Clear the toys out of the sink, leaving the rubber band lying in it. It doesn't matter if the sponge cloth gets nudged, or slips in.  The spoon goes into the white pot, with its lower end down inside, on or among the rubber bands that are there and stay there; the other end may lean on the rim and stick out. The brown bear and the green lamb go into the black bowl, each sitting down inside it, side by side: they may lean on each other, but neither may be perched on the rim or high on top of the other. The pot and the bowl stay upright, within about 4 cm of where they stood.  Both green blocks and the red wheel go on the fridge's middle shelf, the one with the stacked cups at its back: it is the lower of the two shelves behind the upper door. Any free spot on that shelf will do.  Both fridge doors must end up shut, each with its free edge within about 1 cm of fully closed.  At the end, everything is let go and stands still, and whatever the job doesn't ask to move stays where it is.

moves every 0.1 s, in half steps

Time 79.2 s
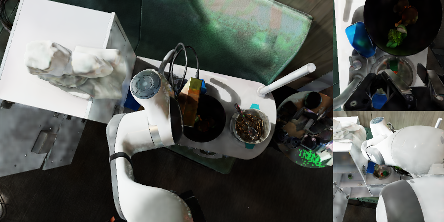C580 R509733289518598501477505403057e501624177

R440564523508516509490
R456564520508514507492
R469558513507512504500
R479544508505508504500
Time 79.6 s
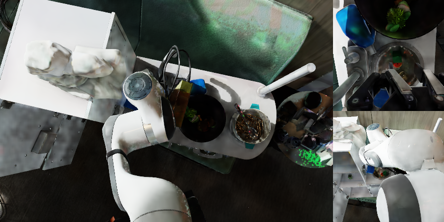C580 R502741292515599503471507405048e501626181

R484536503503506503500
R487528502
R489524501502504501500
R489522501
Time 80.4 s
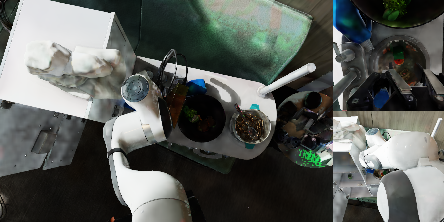C580 R498748293514599504466509406048e502629185

R495514496
R497508497
R499504496
R499502496
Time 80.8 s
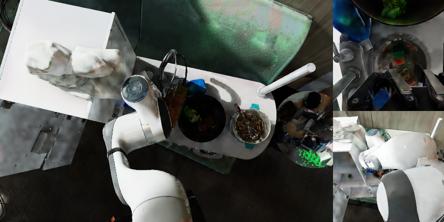C580 R498749293513599505466509407048e502630185

R499502496
R499502496
hold
hold
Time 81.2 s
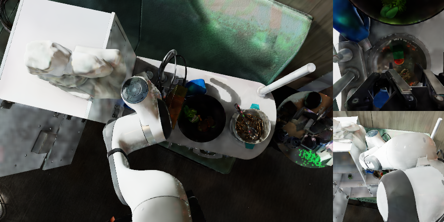C580 R497750293513599505466509407048e502630185

R501496498
R503496499
R503496499
R503496499
R501496498
R506524500499494497500
R510550501497488495500
R513580504493482496500
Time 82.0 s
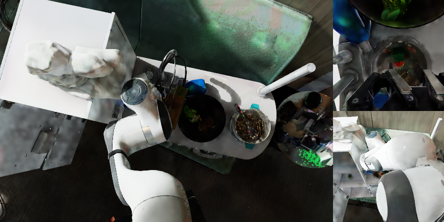C580 R499751293515599505467510406048e502630186

R512602510492480498500
R508596513492482499500
R507584517494484500500
R508570521496486501500
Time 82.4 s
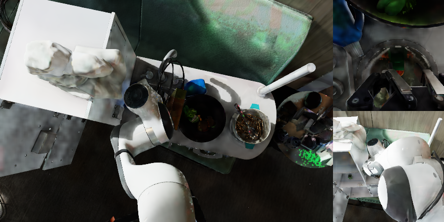C580 R501764291518598503474508404048e503635191

R507558523497488501500
R507556523497492503500
R503542522497494503500
R502530521497494503500
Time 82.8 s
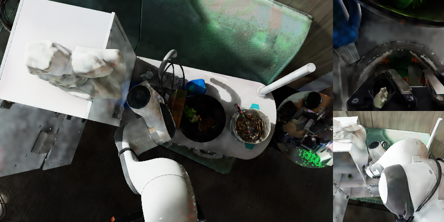C580 R502770292518598502476507403048e504638194

R500520521499494502500
R498514518499494502500
R499512516499494502500
R500512515
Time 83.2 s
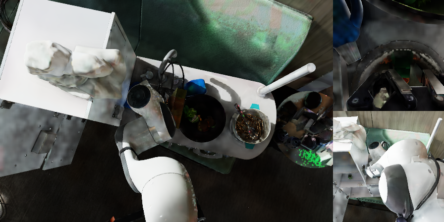C580 R502771293518598503477507403048e504638195

R500512515497496501460
R499512510497498501460
R500508506497498501460
R500504500497500501465
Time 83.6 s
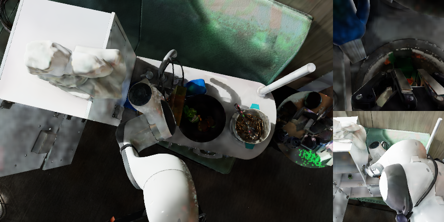C580 R502772295517599503479507402030e505640196

R501500496498500499470
R500500494498502499470
R500500494498502499470
R500500494
R500500494
R500500494
R500500494
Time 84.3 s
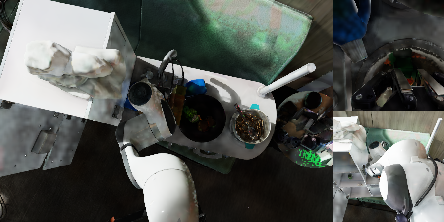C580 R502772295517598503479507402030e505640196

R496476492
R492452491
R483420482507508504490
R472390474516512509490
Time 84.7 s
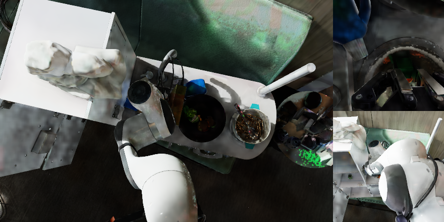C580 R500769295516599503477507403030e504638195

R468382461524518512490
R469388446529522514490
R475410442529522514490
R479430441526522510490
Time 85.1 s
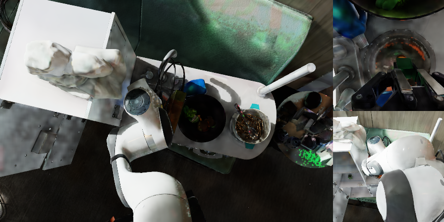C580 R496755292510599512468515406030e502629185

R488452452518516508490
R492468466513510504490
R497480478510506503490
R496484486508504502490
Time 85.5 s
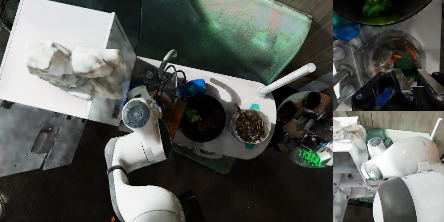C580 R495752288510598516464518408030e500625179

R497486489508504502490
R497486491508504502490
R499486491506504502490
R499488491
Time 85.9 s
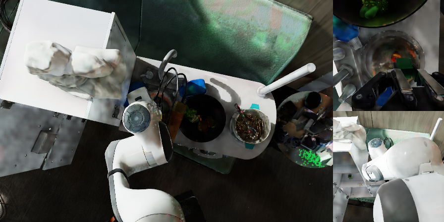C580 R495751287509598518462520410030e500624178

R499492496
R498496499
hold
R499502504
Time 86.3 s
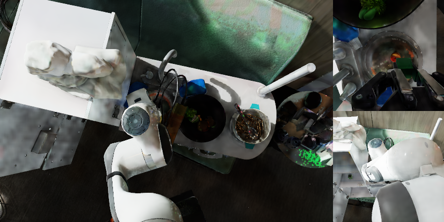C580 R495750287509598519462521410030e499623176

R501504504
R501504504
R501504504
R501504504
R501504504
R501504504
R499504504
R492504485504508499490
R487504469507518498490
R479502441512532495490
R474498418516540490490
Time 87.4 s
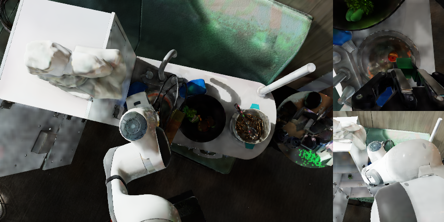C580 R492752284510597521452523415030e498622175

R470490402519544487490
R471482394521546486490
R468480395523548486490
R466482401525550489490
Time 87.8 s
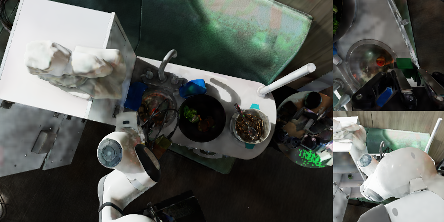C580 R486753271520595525435532431030e492618168

R454486414526548491490
R444492425528548492490
R460490447521534494490
R456496467521528494490
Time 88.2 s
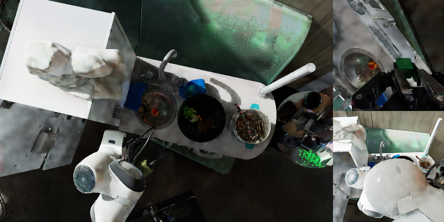C580 R476754261526592530423538450030e487616163

R449498484521526494490
R441502494523526495490
R429510507521522494490
R422516519520518496490
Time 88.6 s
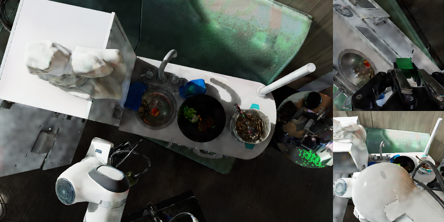C580 R466755259530589536417542463030e485617164

R420520535520516498490
R442518536516512497490
R444520545517512499490
R439522552521514500490
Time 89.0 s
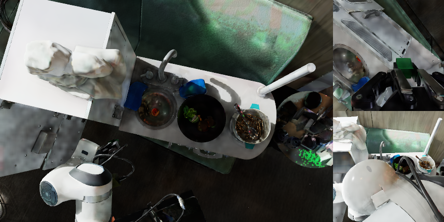C580 R456758261531587540415543471030e483619169

R431524558525516502490
R430528568531520508490
R431532579536524512490
R456524566529520509490
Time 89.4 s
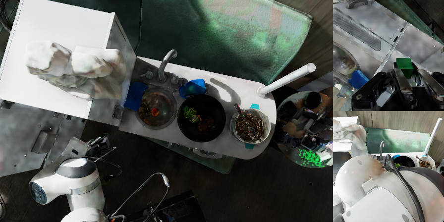C580 R444762268530582549410541487030e480624179

R469524570529522509490
R480522577532524512490
R485520587539526517490
R486522590541528517490
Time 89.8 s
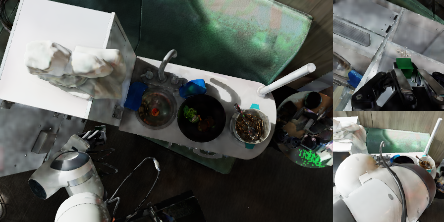C580 R441766277529577556406533503030e479629186

R492524590542530520490
R494522591542530520490
R496520591544530520490
R496518593544528520490
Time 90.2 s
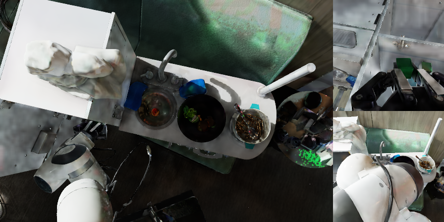C580 R440769287530570565405519524030e477636193

R496518593543528522490
R494518591541528522490
R496520585536522518490
R497520577530518512490
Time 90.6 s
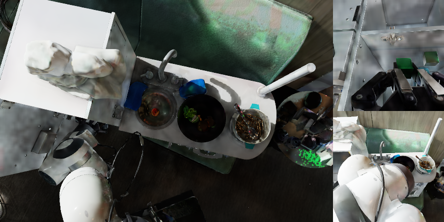C580 R440773297532562572408503539030e476642199

R498514560522510505490
R500512552516506501490
R500510546513502498490
R503508543511500497490
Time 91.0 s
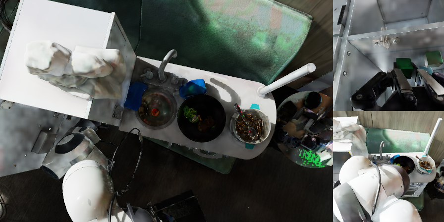C580 R441776302533560573410498543030e475647202

R501504536509500497490
R500504532509498497490
R500502532508498496490
R500504532508498496490
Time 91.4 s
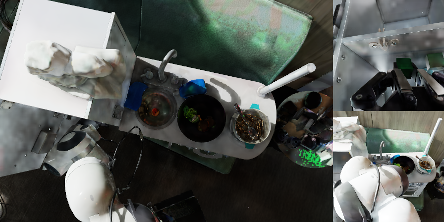C580 R441778304533559573410497543030e475650204

R502504532508498496490
R502506532508498496490
R502502528508498496490
R501498523508496496490
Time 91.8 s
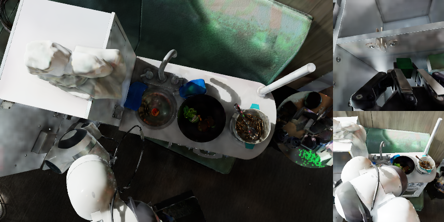C580 R441780306533559574410497543030e475652205

R500498519506496495490
R501498517506498495490
R499498516506498495515
R499498516506498495515
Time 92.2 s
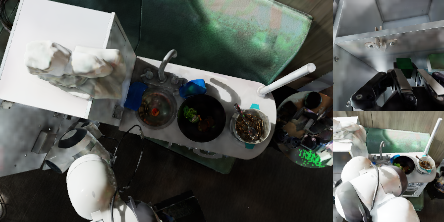C580 R441780307533559574410497543030e475652205

R500498515506498495515
R499498510505498497508
R500496506
R499494502
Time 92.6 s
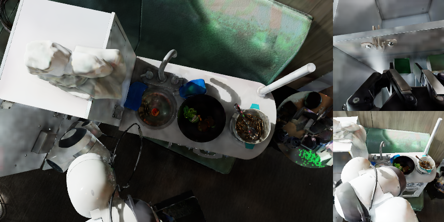C580 R441780309533557575409498542045e474653206

R500494500
R501496498
R501496498
R501496498
R501496498
R501496498
R501498498
R503498499
R503498499
R501498498
R503498499
R503498499
R501498498
R501498498
R501498498
R501498496
R501498496
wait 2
R496476473
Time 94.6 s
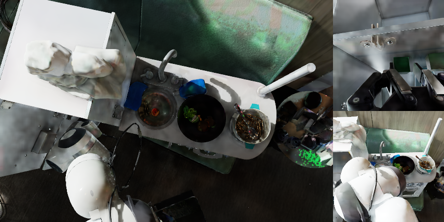C580 R441780309533556576409497542045e474653206

R490454451498500499500
R491446424489500503500
R496446406478502503500
R504452394471502505500
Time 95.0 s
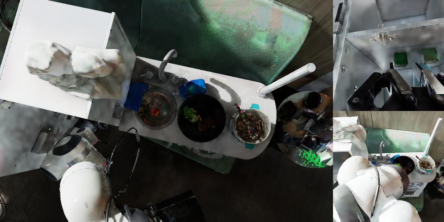C580 R439774302533558575409497542045e474646201

R507468420474498502500
R511472420472496504500
R512478416467496504500
R509478404460496506500
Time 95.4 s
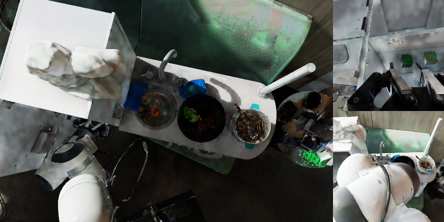C580 R441770288532569565410501543045e477637194

R504478428469496505500
R514470431472496504500
R521466429472496504500
R528462419467496504500
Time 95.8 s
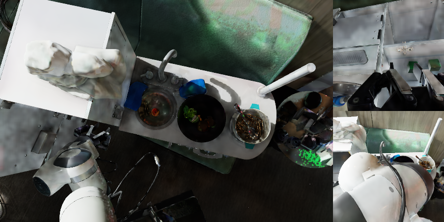C580 R444767277531578555410505543045e481630187

R523466436475496505500
R535458444478496503500
R544456447480496504500
R555452446478496503500
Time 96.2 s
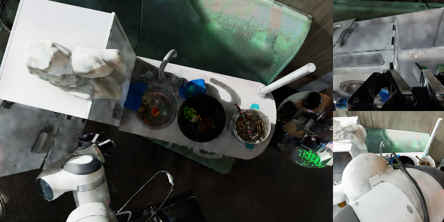C580 R450763268530584546410509543045e483624178

R542458461484496503500
R547454465487496502500
R550454468489496501500
R559450466487496500500
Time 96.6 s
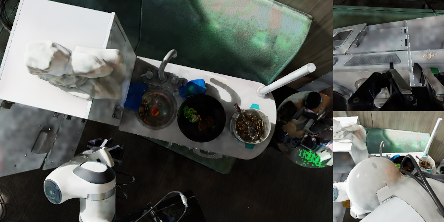C580 R460758262532586539411513543045e485619169

R546456475491496501500
R550454480491498503500
R556454482490500505500
R566452483487502506500
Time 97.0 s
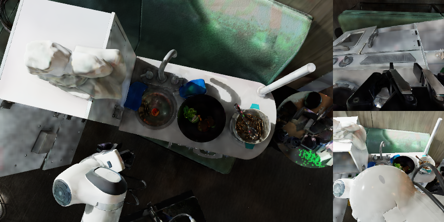C580 R470753257533588533412516545045e485616160

R551458491492500506500
R556462509492510512500
R559468525490520518500
R547476532492518518500
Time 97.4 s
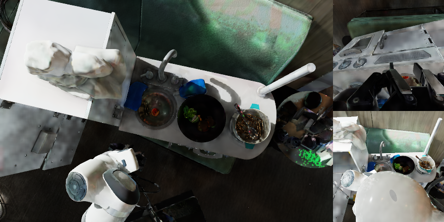C580 R480749255532591526416515552045e485614154

R542486551491522520500
R534494565492528525500
R526504582491534529500
R522514595490538532500
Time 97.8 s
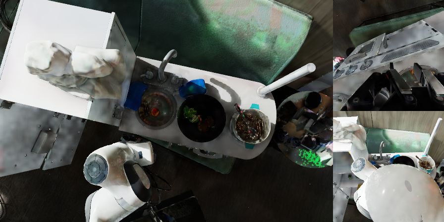C580 R487747259527594520423509564045e486614155

R516524602489540534500
R512532607489540534500
R510534608489540534500
R509536610489540534500
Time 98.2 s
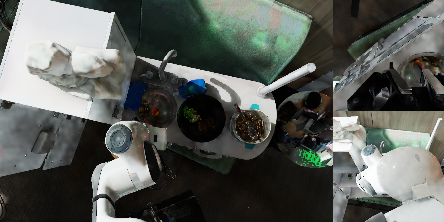C580 R491749271516598510441501581045e493618167

R507534609491542535500
R506532607491540535500
R501528589493530527500
R500524580495528523500
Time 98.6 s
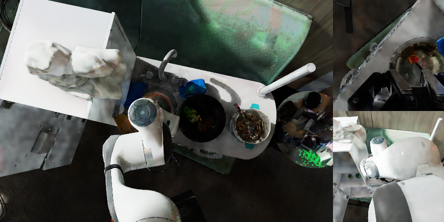C580 R494752280505600506456497590045e498623177

R497522570495526522500
R496518566495524522500
R498514560496520520500
R498514554497516516500
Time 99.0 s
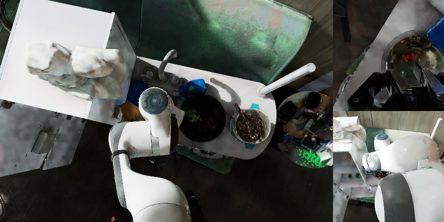C580 R495754287498600504467496594045e501627183

R497512549498514514504
R494512546498514514500
R494512544498514514500
R496512545498514514500
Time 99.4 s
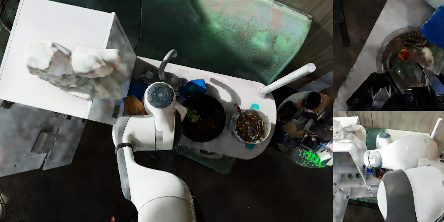C580 R496755290495600503473495596049e503629185

R497510541498510514500
R495508534498508512500
R493508529497504510500
R492506525498502508500
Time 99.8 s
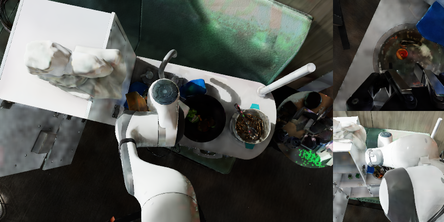C580 R496756292493600503476496597049e504631187

R490506524499502508500
R490504524500502506500
R491506520500500506500
R491504516
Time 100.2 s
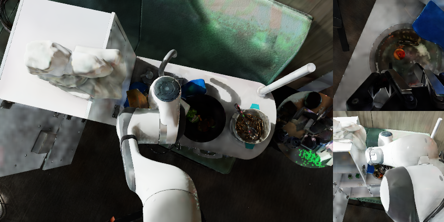C580 R496756294491600503478495597049e504632188

R493502510
R494500505
hold
R501498496
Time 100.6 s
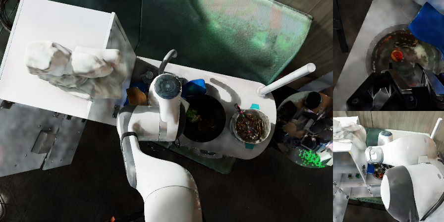C580 R495757295489599503478495597049e505633189

R501498496
R501498496
R501498496
R501498496
R501498496
R501498496
R501498496
R499522496
R499548497498502499500
